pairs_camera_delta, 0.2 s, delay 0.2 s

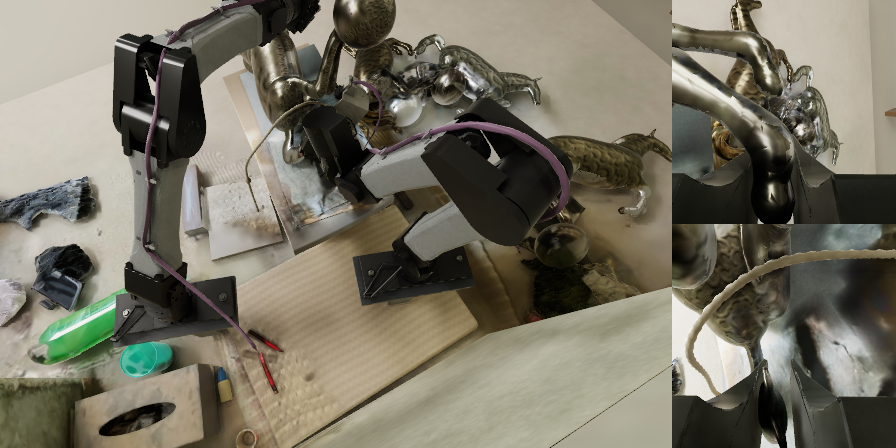R -57 -188 765, -27 -65 71, 84 20 51, 16. L -52 -459 782, 17 -62 77, 66 -51 -55, 17. Camera 946, 0 -38 -93

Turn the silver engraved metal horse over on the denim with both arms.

R: position x=-27 y=+21 z=-5 rotation rx=-6.4 ry=-10.1 rz=+0.9 grip=-16 | L: position x=+2 y=+3 z=+26 rotation rx=-0.8 ry=-6.7 rz=-1.4 grip=-17
